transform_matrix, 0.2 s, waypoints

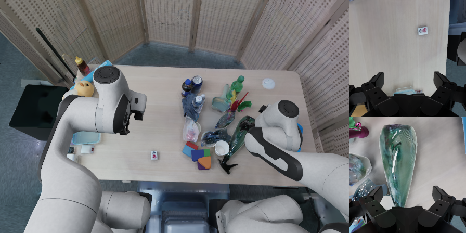R 357 -293 144, 2 3 -100, -49 -87 -4, 85. L 327 254 297, -3 1 -100, -100 -1 3, 85. Camera 39 54 1104, 37 2 -93, 8 -100 1
right matrix: 0.873 -0.488 0.018 0.357 -0.488 -0.872 0.033 -0.293 0.000 -0.038 -0.999 0.144; gripper: 0.085
left matrix: 0.009 -1.000 -0.029 0.327 -1.000 -0.010 0.012 0.254 -0.013 0.029 -1.000 0.297; gripper: 0.085

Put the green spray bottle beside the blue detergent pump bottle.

right matrix: 0.869 -0.494 0.018 0.361 -0.494 -0.869 0.027 -0.288 0.002 -0.032 -0.999 0.143
